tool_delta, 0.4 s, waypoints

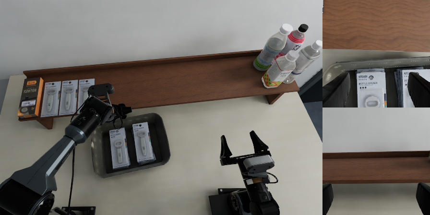R 275 660 226, -17 0 99, 98 3 17, 100. L -171 713 336, -2 92 40, 99 -4 15, 66. Camera 902, 2 89 45, 100 -2 0

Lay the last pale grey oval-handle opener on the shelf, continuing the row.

R500500500500500500500 L388602486496503494501
